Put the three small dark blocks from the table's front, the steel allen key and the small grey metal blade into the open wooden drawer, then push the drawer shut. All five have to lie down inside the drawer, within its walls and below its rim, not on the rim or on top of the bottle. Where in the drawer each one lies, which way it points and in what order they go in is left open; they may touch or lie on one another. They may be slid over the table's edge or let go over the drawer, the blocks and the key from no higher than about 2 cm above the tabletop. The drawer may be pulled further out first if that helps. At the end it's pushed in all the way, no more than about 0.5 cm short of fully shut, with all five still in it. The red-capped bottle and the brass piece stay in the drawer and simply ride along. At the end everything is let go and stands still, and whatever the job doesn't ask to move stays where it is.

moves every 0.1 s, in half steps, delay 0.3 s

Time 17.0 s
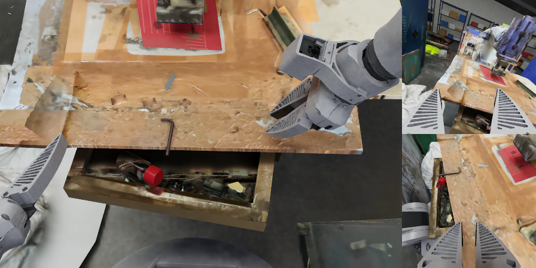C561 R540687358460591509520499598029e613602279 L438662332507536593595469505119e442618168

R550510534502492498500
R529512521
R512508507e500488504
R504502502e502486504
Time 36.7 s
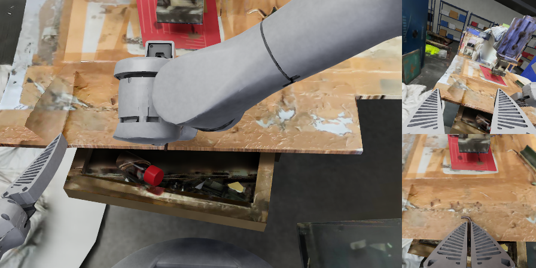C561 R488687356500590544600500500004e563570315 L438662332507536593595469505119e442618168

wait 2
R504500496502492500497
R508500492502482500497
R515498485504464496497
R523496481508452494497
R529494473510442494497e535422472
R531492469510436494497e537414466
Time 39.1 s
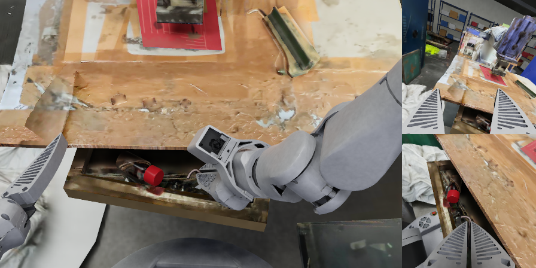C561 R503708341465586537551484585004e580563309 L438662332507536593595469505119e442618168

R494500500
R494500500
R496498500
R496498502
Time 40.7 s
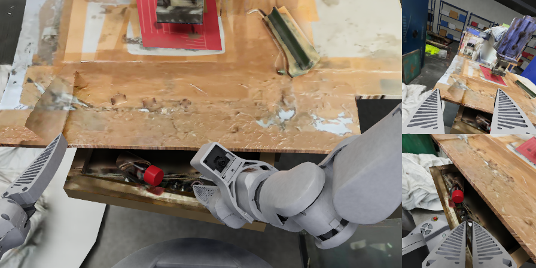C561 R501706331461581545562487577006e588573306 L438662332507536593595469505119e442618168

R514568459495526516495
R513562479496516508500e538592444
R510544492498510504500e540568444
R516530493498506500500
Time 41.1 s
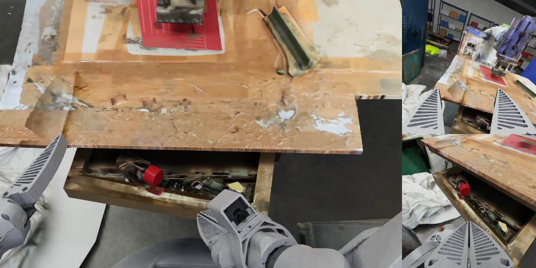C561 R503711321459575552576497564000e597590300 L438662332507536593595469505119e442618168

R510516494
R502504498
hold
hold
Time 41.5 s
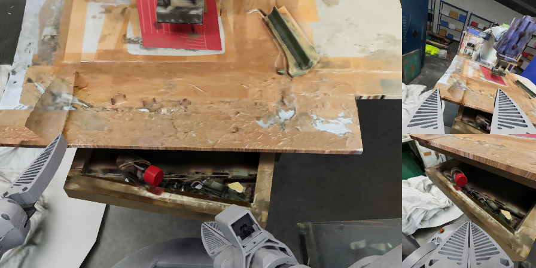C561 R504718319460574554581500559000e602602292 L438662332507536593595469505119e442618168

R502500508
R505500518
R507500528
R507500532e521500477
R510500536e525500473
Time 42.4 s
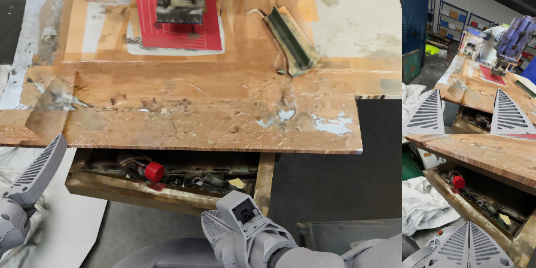C561 R504718325459574554580501560000e605601289 L438662332507536593595469505119e442618168

R511498528e508498492
R509498526e508500490
R509500522
R507502512
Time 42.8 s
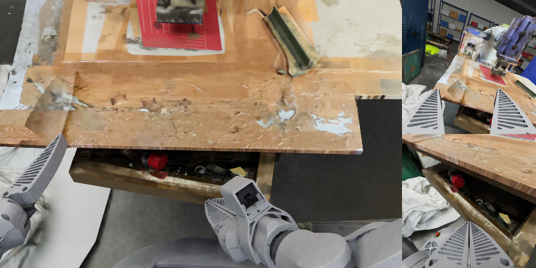C561 R506718331459574553580501560000e605600289 L438662332507536593595469505119e442618168

R507502512
R507500514
R507500514
R507500514
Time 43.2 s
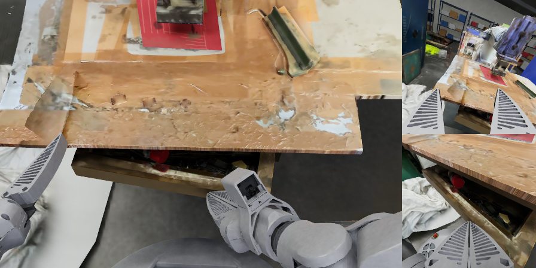C561 R506718334459574554580501560000e606600288 L438662332507536593595469505119e442618168

R507500516
R507500512
R504500508
R504500504
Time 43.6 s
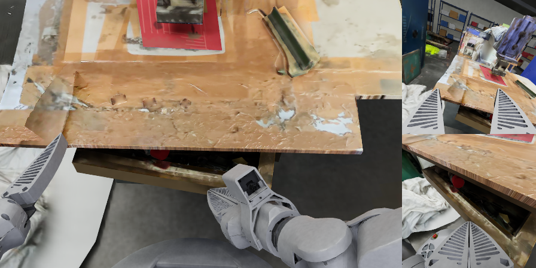C561 R507718336459574554580501560000e606599288 L438662332507536593595469505119e442618168

R504500504
R504500504
R504500504
R504500504
R502500502
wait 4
R497498486
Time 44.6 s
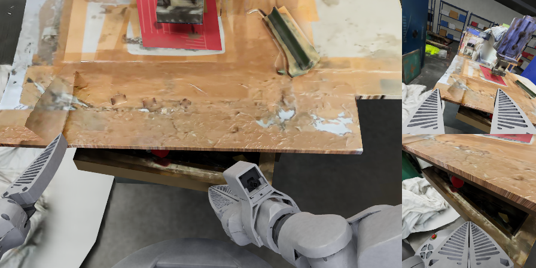C561 R507718337460574554580500559000e606599289 L438662332507536593595469505119e442618168

R495496472
R488486447498494500514
R487482425496488500513
R487472433498484500532
R489468442500482500522e527478471
R490472460500484502520e527486467
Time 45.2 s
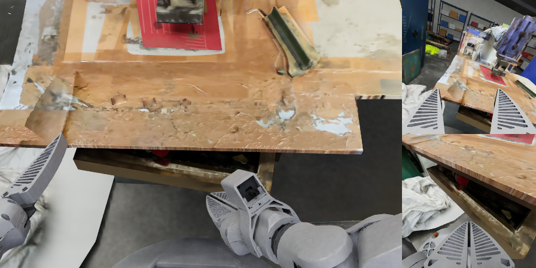C561 R506716329459574552578500562011e608598287 L438662332507536593595469505119e442618168

R497484470498490500510
R499494484500496500506
R498498490e506502490
R500502490
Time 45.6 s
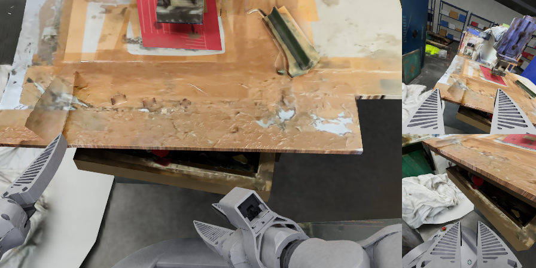C561 R504711322454574548572500569039e611595284 L438662332507536593595469505119e442618168

R498502490
R494500492
R494500494
R496498496
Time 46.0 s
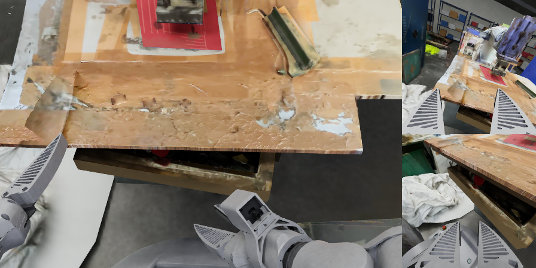C561 R505711321454574548572499569040e612595282 L438662332507536593595469505119e442618168

R496498498
hold
hold
hold
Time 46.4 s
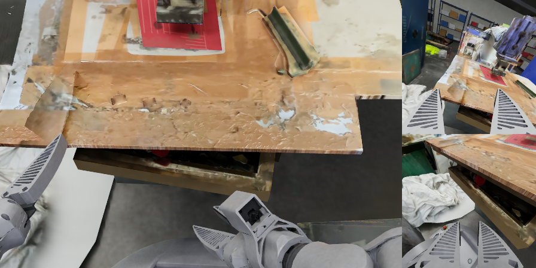C561 R504711320453574548572500570040e612595282 L438662332507536593595469505119e442618168

hold
hold
hold
hold
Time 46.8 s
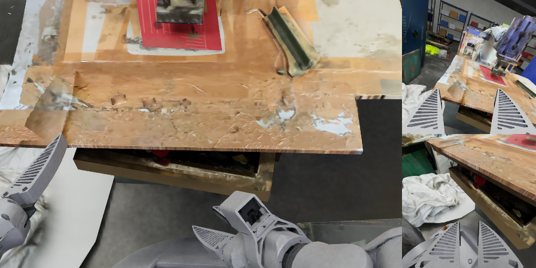C561 R504711320453574548572500570040e612595282 L438662332507536593595469505119e442618168

hold
hold
hold
hold
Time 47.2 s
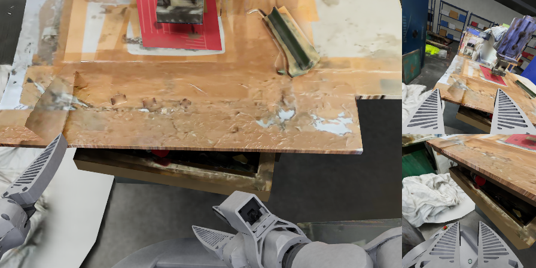C561 R504711320453574548572500570040e612595282 L438662332507536593595469505119e442618168

hold
hold
hold
hold
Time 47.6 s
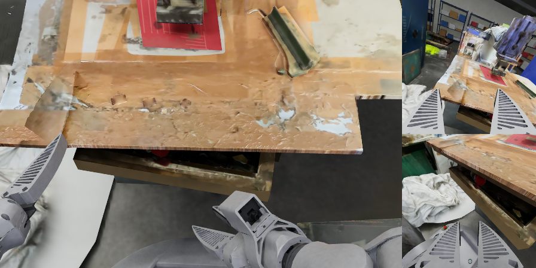C561 R504711320453574548572500570040e612595282 L438662332507536593595469505119e442618168

done
